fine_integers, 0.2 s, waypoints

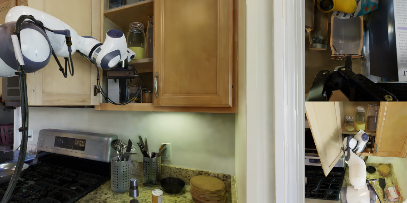R 865 150 647, 77 41 -49, -47 88 -1, 87. Camera 18 -440 512, 91 42 1, 42 -91 1
86488,15038,64737,-5135,20332,2888,8706

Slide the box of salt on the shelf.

86803,14286,65015,-5340,20124,3124,8740
